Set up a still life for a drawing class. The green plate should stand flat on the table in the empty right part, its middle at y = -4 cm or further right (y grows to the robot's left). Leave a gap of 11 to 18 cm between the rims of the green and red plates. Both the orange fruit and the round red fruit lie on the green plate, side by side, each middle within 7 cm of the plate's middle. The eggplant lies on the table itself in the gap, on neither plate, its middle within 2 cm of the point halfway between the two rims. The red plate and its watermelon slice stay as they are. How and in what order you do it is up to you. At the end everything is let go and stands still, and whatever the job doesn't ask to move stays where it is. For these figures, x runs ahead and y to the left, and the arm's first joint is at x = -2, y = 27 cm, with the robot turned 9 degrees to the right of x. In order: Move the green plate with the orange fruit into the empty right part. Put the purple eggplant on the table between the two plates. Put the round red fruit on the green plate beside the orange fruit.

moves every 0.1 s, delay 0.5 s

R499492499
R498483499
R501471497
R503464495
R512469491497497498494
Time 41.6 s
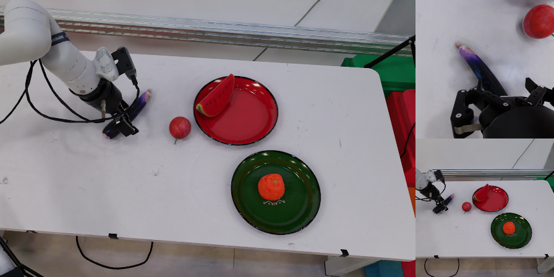C560 R449695375527596512541500409089e350622340

R519478488494494497494
R534489479488490495483
R546494473484487492485
R554498469483486491477
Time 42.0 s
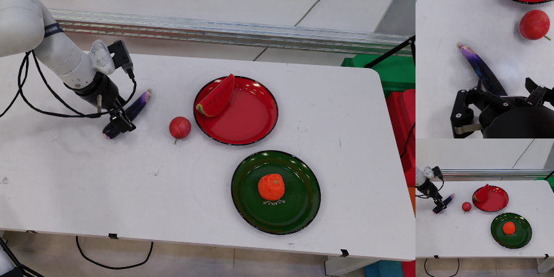C560 R449684373527596511542499409089e353618341

R556499468483485492484
R558498466482486492478
R558499466482486492485
R556500467482485492477
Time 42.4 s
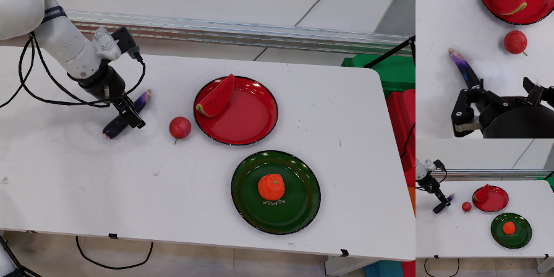C560 R464680364535594499555479419072e359613343

R555500467482485491483
R544502474484487492480
R534505479485488493487
R528511484490492495492
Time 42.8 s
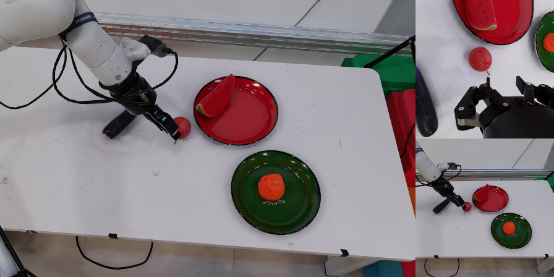C560 R488678350548586485567453443048e366613347

R526515485494496498500
R519516490496497499500
R512515493497498499500
R504510498
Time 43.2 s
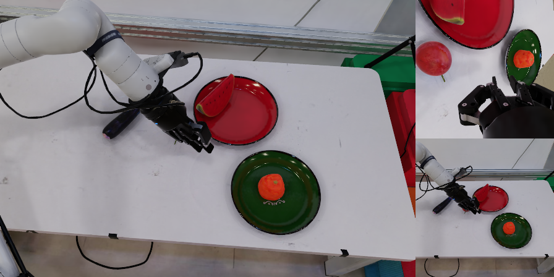C560 R505679340561576477569435468028e370615350

R501504500
hold
hold
R503505497
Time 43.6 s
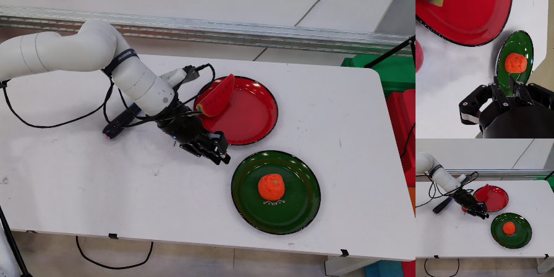C560 R512684337563573476569432474028e373617352

R507510493
R511518489
R514522487
R514520490500500500495
R513517492500500500505
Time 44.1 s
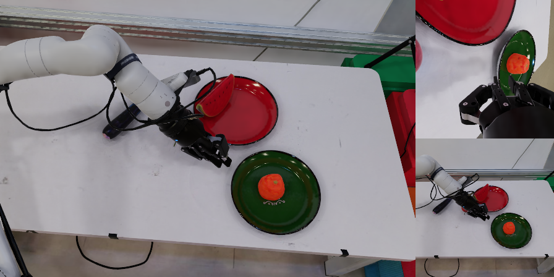C560 R513685336564573476569432475028e374618352

R509512495500500500504
R505509496
R503505498500500500490
R501503499500500500476
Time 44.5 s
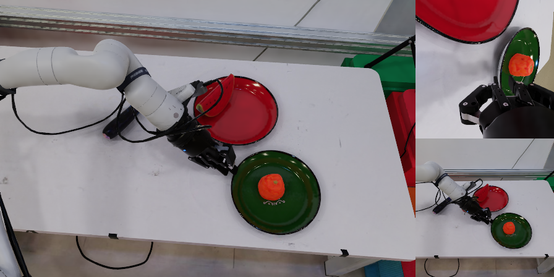C560 R519693332564573476569432476026e377618354

R500501499500501500478
R500501499500501501490
R500500499500500501494
R500500499500500500494
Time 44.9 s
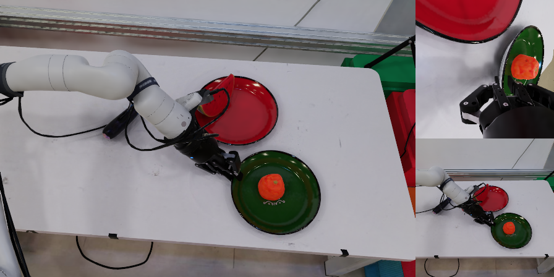C560 R521696331564573476569432476021e380619355

R500495499500500499494
R501490498499500498494
R501482498499500497494
R502475498499500496494
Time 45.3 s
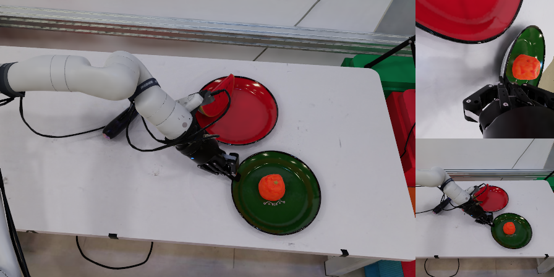C560 R521696331564573476569432475006e380619355

R502477499499500496494
R503480499499499496494
R502489500
R501493500
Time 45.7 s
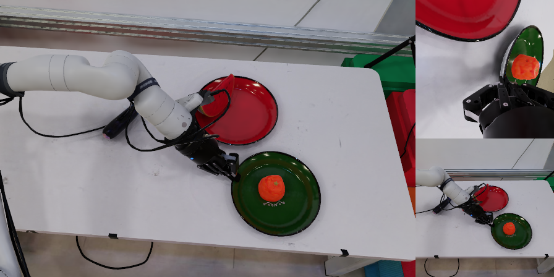C560 R521694330564572475568431476006e379619355

R501496500
R502496501
R502496501
R502496500
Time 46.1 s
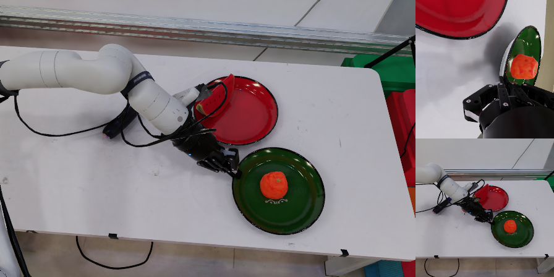C560 R521688330567570475566428477006e377619354

R502496500
R502496500
R502496500
R502496500
R501497500
R501498500
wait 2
R505498498
R510497497500499500494
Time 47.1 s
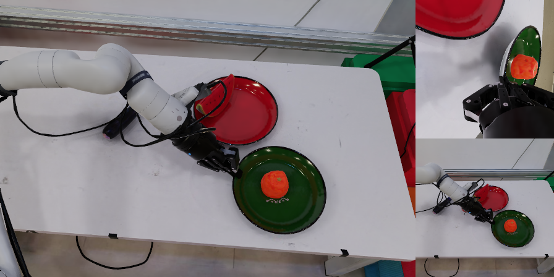C560 R521687330568569475565428477006e377618354

R519496494500498500494
R525497492500497500494
R533499487501495500494
R536500487501494500494
R527500489501497500494
R526501490502497500494
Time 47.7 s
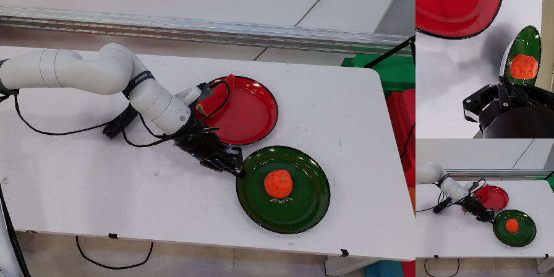C560 R525686329568569476566427479006e381616354

R521502493501496500494
R525501491502496500494
R523501491501497500494
R523502492502497500494
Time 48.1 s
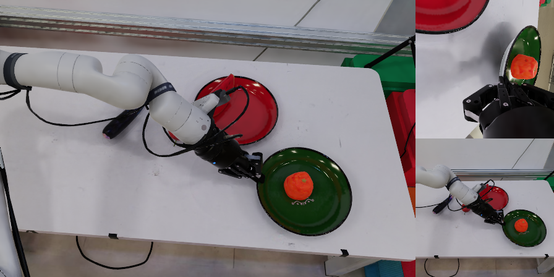C560 R537685324570569480567427484006e392608355

R519503493501497500494
R519504494502497500494
R517503493501497500494
R518510493501498500494
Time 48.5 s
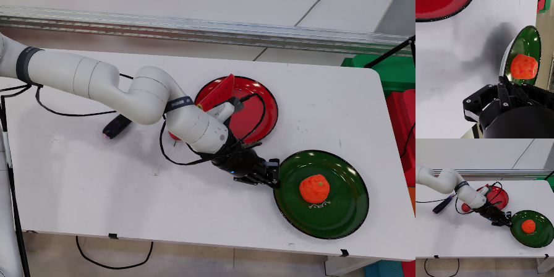C560 R546686321571569485568428489006e402601354

R520516493
R513521495
R507521497
R503515500
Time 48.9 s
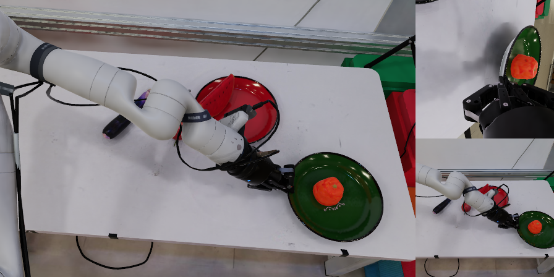C560 R555688319572569490569428494006e414595352

R501511500
R500505500501500500517
R500503501501500500517
R500502501501500500514
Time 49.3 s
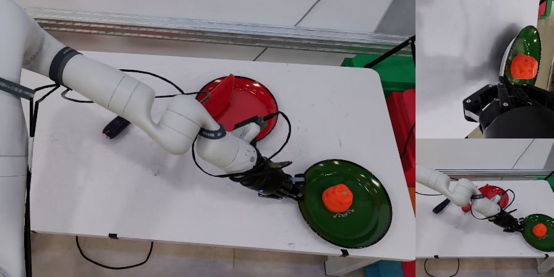C560 R559695317572569491569428494006e421596352

R499503501500500501505
R498503501
R498503501
R499503502
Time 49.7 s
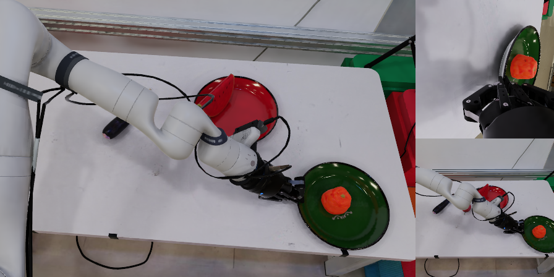C560 R560696317572568491568427493017e422598353

R499504502
R498504502
R498504502
R498504502
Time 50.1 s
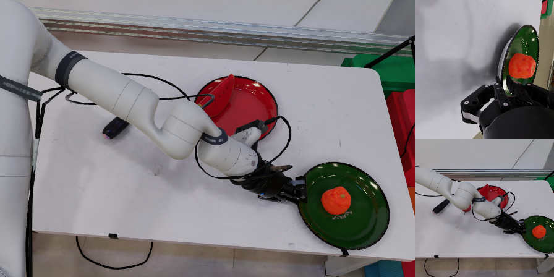C560 R560695316572568491568427493019e421597353

R499504502
R499504501
R498504502
R498504502
R498504501
R493498502
R487492503
R478481506
R472474508
R472472512502499502521
R477478512502500503521
R475476513503501505514
R480482511502500504500
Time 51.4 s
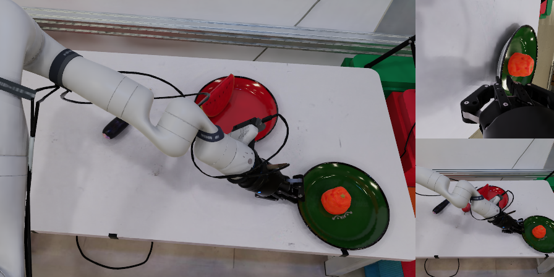C560 R555692317572569490569428493019e417595352

R470480518502500504516
R454481524503501505516
R445482531506502509520
R464491521504501507512
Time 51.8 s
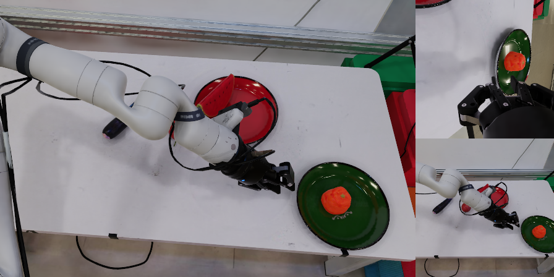C560 R545681320569572492571431489037e404591349

R463496520505502510508
R448500526508504512509
R440499532508504512509
R438501531507503512512
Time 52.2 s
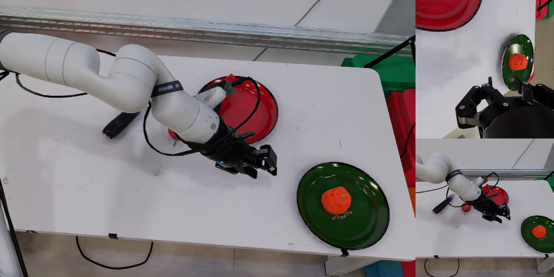C560 R529673329563578494576437483054e393590347

R439502531507503512509
R439501531507503512512
R439501531507503512509
R439502531509504514514
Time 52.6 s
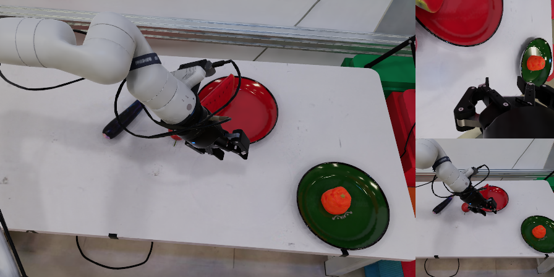C560 R511671338551586499583451473065e384589344

R439502531510505515511
R440502531508504512508
R440502530505502508500
R443503528503501507500
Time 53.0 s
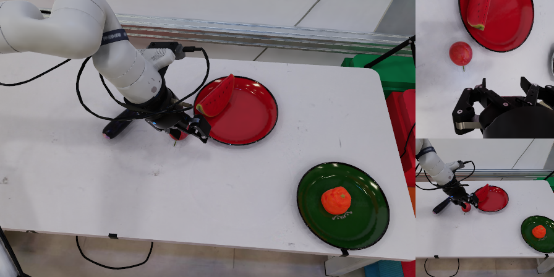C560 R484672351533594507588472462078e375589340

R448503526503500506500
R458503521503500505500
R464503517503501505500
R473503512502501504500
